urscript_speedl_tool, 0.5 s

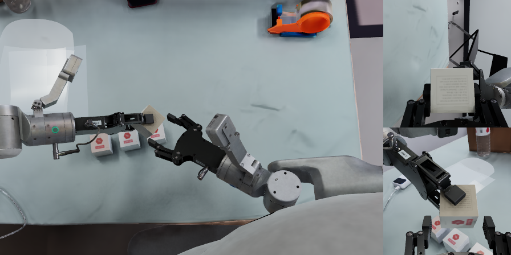R -53 781 210, -84 17 51, 54 21 82, 60. L -100 783 232, 91 38 18, 39 -92 -3, 43. Camera 985, 0 96 27, 100 0 0

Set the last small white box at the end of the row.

speedl(in_tool([-0.001, -0.001, 0.030, 0.00, 0.00, 0.00]), a=5) # right
rq_move(33) # right
speedl(in_tool([0.000, 0.000, 0.000, 0.00, 0.00, 0.00]), a=5) # left
rq_move(255) # left
